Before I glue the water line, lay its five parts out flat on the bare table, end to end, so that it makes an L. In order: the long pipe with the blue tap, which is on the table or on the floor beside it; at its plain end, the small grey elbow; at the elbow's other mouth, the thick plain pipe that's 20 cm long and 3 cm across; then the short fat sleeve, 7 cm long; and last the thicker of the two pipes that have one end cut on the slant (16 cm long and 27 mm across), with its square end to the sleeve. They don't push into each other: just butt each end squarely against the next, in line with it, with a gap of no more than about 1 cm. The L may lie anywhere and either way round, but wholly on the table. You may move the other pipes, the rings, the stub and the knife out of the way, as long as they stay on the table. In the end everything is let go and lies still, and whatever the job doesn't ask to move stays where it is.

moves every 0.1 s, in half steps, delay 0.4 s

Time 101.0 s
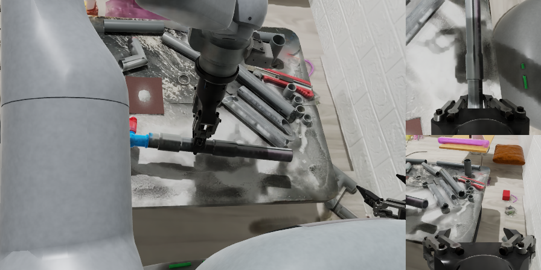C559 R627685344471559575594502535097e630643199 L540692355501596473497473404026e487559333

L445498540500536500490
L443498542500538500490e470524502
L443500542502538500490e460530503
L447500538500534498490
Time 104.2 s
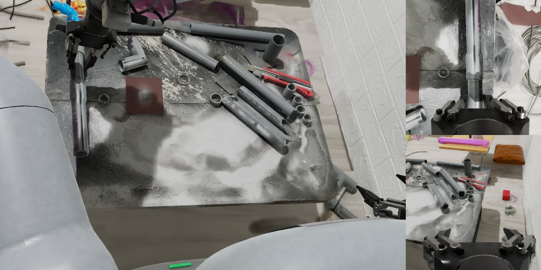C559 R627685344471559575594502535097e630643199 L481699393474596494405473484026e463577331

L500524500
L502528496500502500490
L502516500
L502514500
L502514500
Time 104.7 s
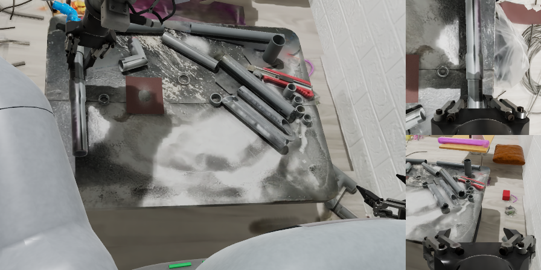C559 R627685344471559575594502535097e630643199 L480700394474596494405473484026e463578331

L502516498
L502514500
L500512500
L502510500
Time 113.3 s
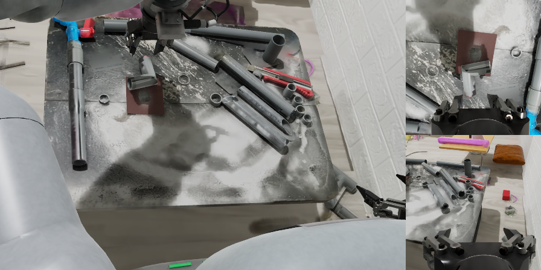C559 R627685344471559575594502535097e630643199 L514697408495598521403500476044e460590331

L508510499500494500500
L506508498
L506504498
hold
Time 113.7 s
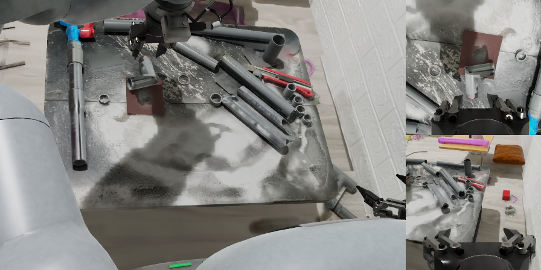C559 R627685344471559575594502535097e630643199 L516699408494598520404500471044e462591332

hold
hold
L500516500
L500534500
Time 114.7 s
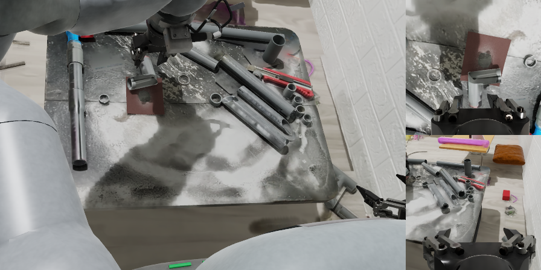C559 R627685344471559575594502535097e630643199 L517706408493598520405500469044e464595333

L498500500500500500479
L494500502500500500489
L494500502500500500489
L496500502500500500489
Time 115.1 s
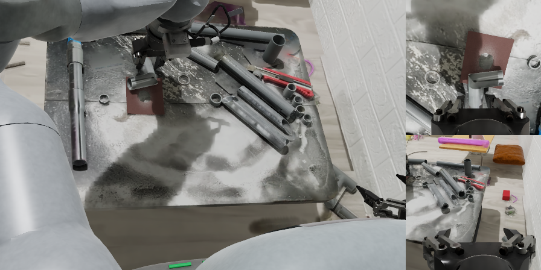C559 R627685344471559575594502535097e630643199 L517708408493598520405500469030e464597333

L498472500
L498442500
L499416488500512500490
L496410470500522500490
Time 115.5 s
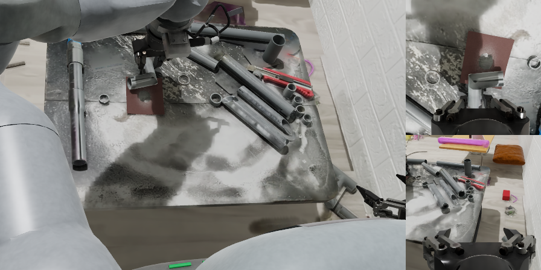C559 R627685344471559575594502535097e630643199 L517708408493598520405500469026e463597332

L494442451500532498490e438472467
L494474443500538498490e439490463
L493496435498540500490
L495498437500540500490
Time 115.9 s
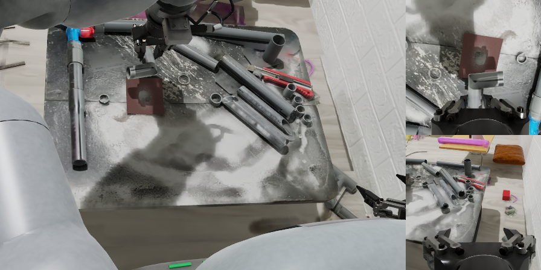C559 R627685344471559575594502535097e630643199 L515694405494598520403499476026e458591330

L491498439500540500490
L489502435498540500490
L491500437500538500490
L491500437500538500490e465472465
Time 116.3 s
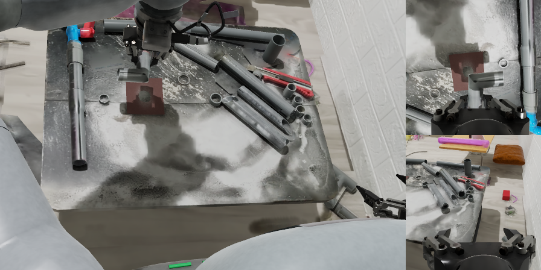C559 R627685344471559575594502535097e630643199 L513691394501598521400500504026e447588323

L491500437498540500490e476446470
L487498439498540500490
L483500437498538502490
L483502437500538502490
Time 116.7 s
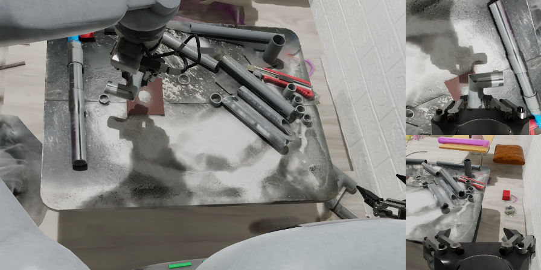C559 R627685344471559575594502535097e630643199 L511691382507598520405500533026e438584315

L485502437500538502490
L485502435498538500490e488456471
L487500437498538500490e490460471
L483500438498538502490
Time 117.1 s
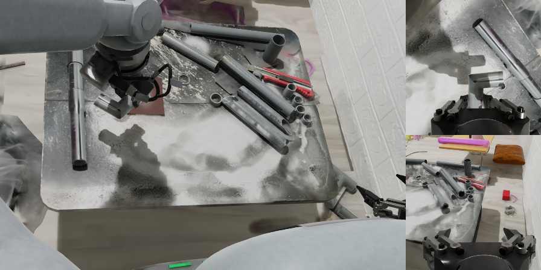C559 R627685344471559575594502535097e630643199 L508691370512598518419499559026e435574309

L487500437498538500490
L489500439498538500490
L489502439500538500490e510448481
L489500439500538500490e517436485
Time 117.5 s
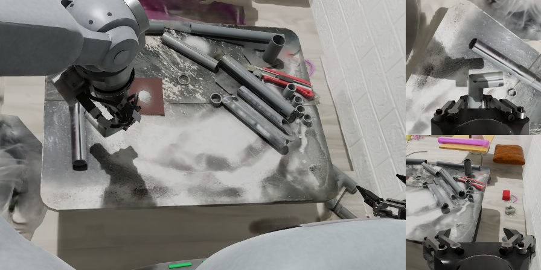C559 R627685344471559575594502535097e630643199 L505691358516598513439499579026e432566304

L481504436498538502490
L484506443498534500490
L491504461498520500490e512472495
L496514476500512500490e519478511
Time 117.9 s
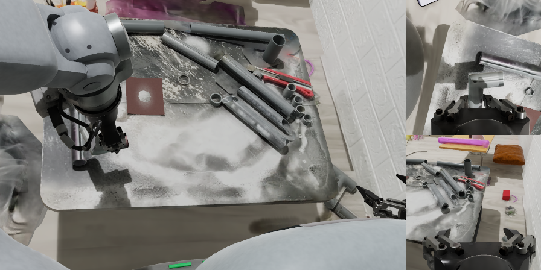C559 R627685344471559575594502535097e630643199 L503691348519598509461499592026e431561299

L495524484500510502490
L495526482498508502490
L497520488500508500490
L497516492500506500490
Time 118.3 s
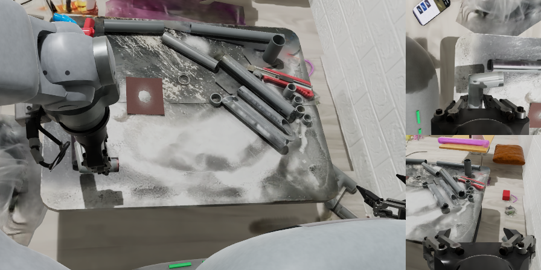C559 R627685344471559575594502535097e630643199 L501692338521598505480500598026e432555297

L497512492
L498512494500504500490
L498512494
L496512494500504500490
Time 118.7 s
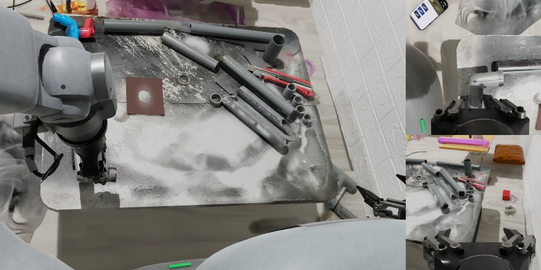C559 R627685344471559575594502535097e630643199 L500696335521598503486500599026e434554299

L498510494500506500490e509498511
L498506496e509496509
hold
hold
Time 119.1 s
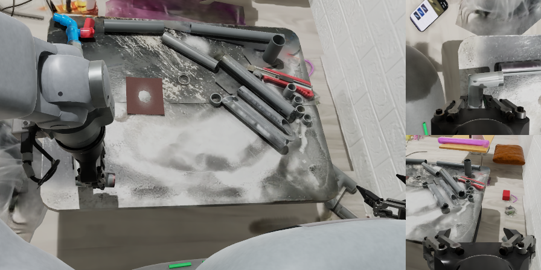C559 R627685344471559575594502535097e630643199 L500699334521598503489499599026e434555300

hold
hold
L498516502500498502490
L496528502500496502490
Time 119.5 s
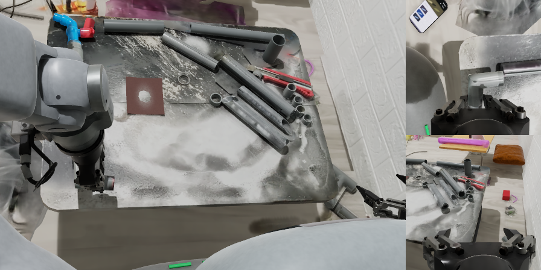C559 R627685344471559575594502535097e630643199 L500700333521598502491500600026e435555301

L496528498498494500490
L498522500
L502518500
L502514498
L502512498
L502508500
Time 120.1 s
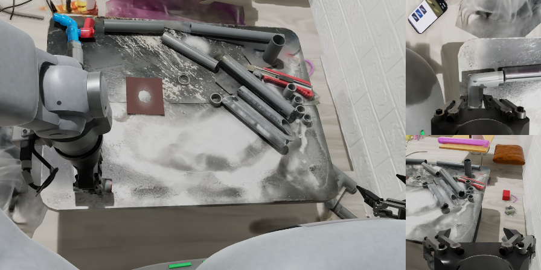C559 R627685344471559575594502535097e630643199 L499705334520598503488500599026e436558304

L502506504
L501506508
L500506506
L500504502
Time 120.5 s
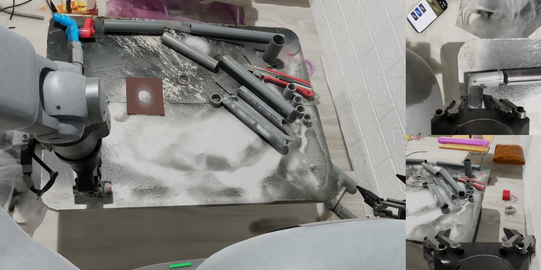C559 R627685344471559575594502535097e630643199 L499707334520598502488500599026e436560305

L502504500
L502502500500500500520
L502500500500500500520
L502500498500500500515
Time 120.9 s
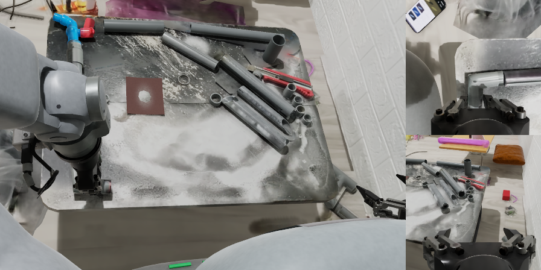C559 R627685344471559575594502535097e630643199 L498708335520598503488500599026e436561306

hold
hold
hold
hold
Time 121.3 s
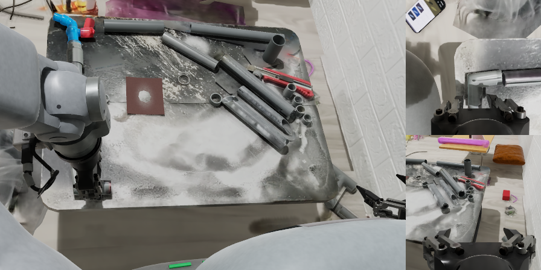C559 R627685344471559575594502535097e630643199 L499708335520598503488500599044e436561306

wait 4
R486500523502500500463 L500474500
R472500546502502500463 L500448500
R459498559504502502473e543526541 L490434503
R455496561504500502491e553520544 L478434500
R454502557502498500500 L472436502
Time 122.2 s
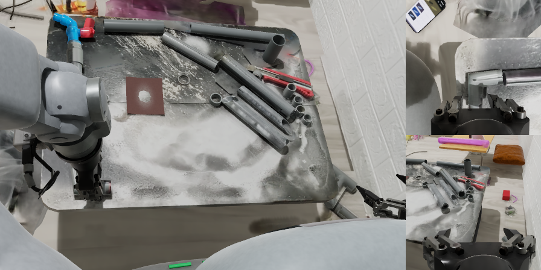C559 R627685344471559575594502535092e630644200 L499707335520598503488500599044e436560305

R455500561 L460446503
R453502559502498500500 L446456504
R454504557502496498500e583498573 L442460504
R453504559504498500500 L437462505
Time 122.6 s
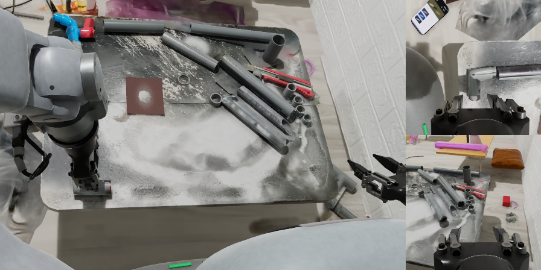C559 R620685358473557578595502532060e640649210 L496693335520598502488500599044e433552295

R455504559 L435468505
R456504557502500500500e550508586 L433472507
R458504557 L459482507
R456506557502500500500 L484494505
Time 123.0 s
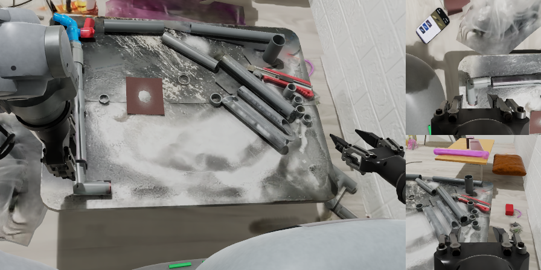C559 R612684371473555579595501531060e655650224 L485684335520598502488500599044e430546284

R459504559
R458508557502502502500e510516583
R459506559
R458508555500500500500
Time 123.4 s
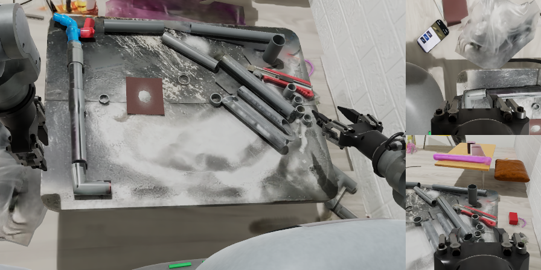C559 R604684383475553581595500530060e661654240 L476681336520598503488500599044e428545276

R459504559502502500500e492516580
R459506559502502500500e490512581 Le492510495
R460508557500502498500 Le492510495
R461506559498504498500
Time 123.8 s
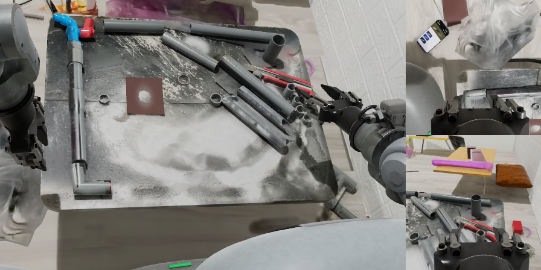C559 R596684396475551582596501528060e661658257 L476681336520598503488500599044e428545276

R459506561498506500500e477506585
R463506559498506500500
R475508532
R502510504488510499500e519474546
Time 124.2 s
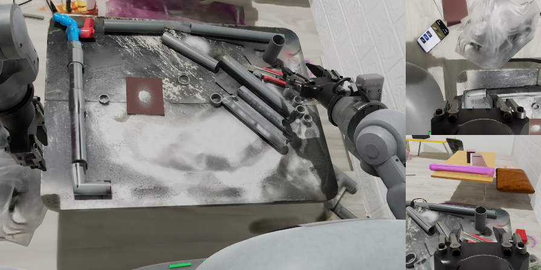C559 R589684408478550584597500525060e657662272 L476681336520598503488500599044e427546276

R527514490478518496500e539452561
R524514506486512493500
R509522517494504496500
R503530516e514478527
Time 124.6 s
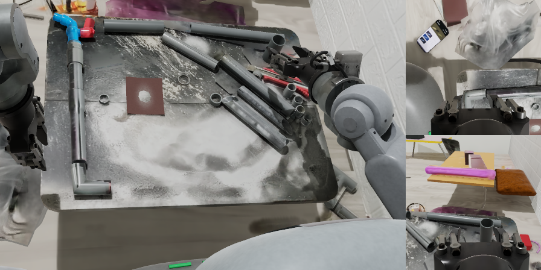C559 R585686415483554582598502519060e654662285 L476681336520598503488500599044e427546276

R503522514496502500500e522468532
R511520511
R505516508
R503512508e514476521
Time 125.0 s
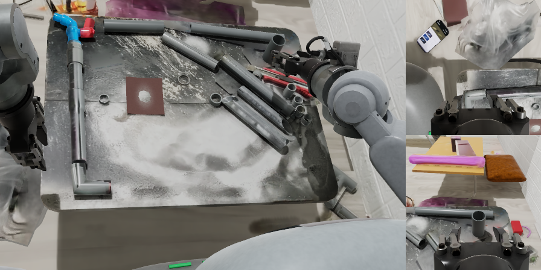C559 R588688417489560579599501513060e657657292 L476681336520598503488500599044e427546275

R501508508498502500500e518468527
R508512507
R504514504
R504510504e513474519
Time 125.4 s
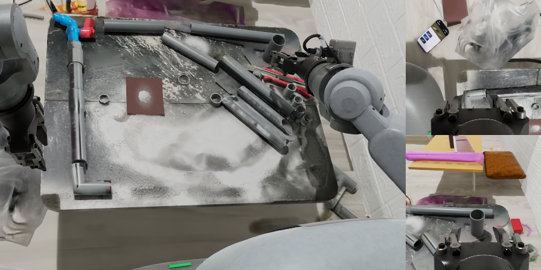C559 R588691420489561579599502513060e660653296 L476681336520598503488500599044e427546275

R502504504e513474519
R506504502
R502506498
hold
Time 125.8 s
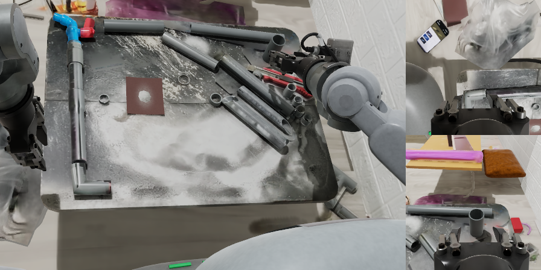C559 R589693421490562578599501512060e661649299 L476681336520598503488500599044e427546275

hold
hold
R501508510
R500518520
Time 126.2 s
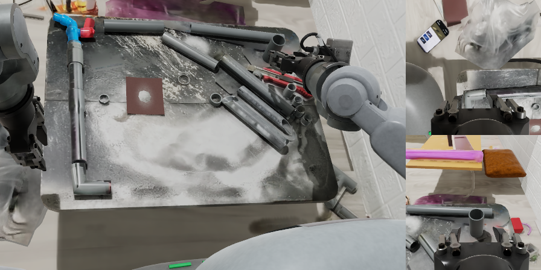C559 R589693421490562578599500512060e663647301 L476681336520598503488500599044e427546275

R498528532
R495534538e485488535
R496532532e491484535
R498528524
R497522514
R497512514
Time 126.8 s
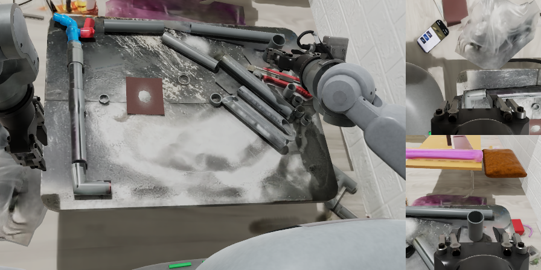C559 R589697426490561578599501512060e661647303 L476681336520598503488500599044e427546275

R497506508498500500460e499490514
R498504502498500500460e501490512
R500500500500500498470
R502504498500500498487
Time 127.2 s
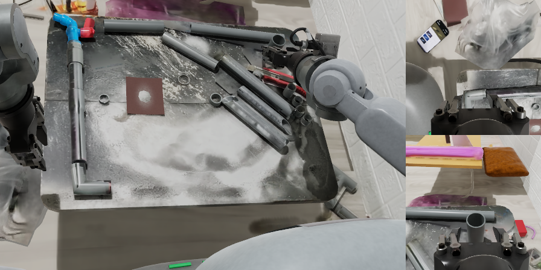C559 R588702431491562578599500512060e659645308 L476681336520598503488500599044e427546275

R500504498500500500487
R500504498500500500487
R500476498
R500448498
